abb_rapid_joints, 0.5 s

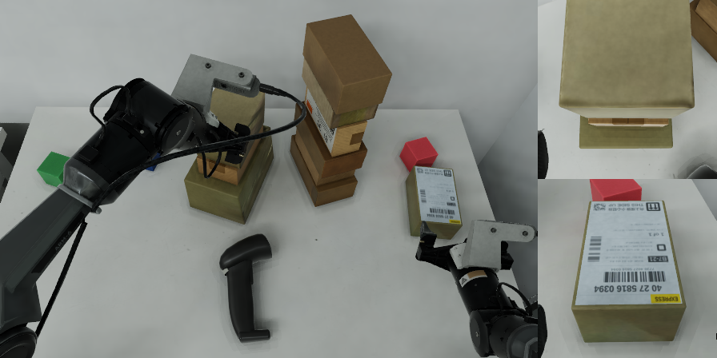R joints -15 82 -14 -14 -36 8, 323 -350 93, 88 -9 -47, -11 -99 -1, 93. L joints -35 102 -104 9 63 -18, 407 63 252, 54 -15 -83, -32 -95 -3, 93. Camera -19 -9 779, 55 -3 -83, -1 -100 3
T_ROB_R: MoveAbsJ [-14.8,82.4,-14.3,-14.5,-36.2,8.4], vmax, fine, tool0;
T_ROB_R: g_MoveTo 93.1;
T_ROB_L: MoveAbsJ [-34.6,102.0,-104.2,9.3,63.1,-18.0], vmax, fine, tool0;
T_ROB_L: g_MoveTo 92.9;

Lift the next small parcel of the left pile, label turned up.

T_ROB_R: MoveAbsJ [-14.8,82.4,-14.3,-14.5,-36.2,8.2], vmax, fine, tool0;
T_ROB_R: g_MoveTo 93.8;
T_ROB_L: MoveAbsJ [-32.0,102.0,-107.2,4.4,61.3,-12.0], vmax, fine, tool0;
T_ROB_L: g_MoveTo 93.8;
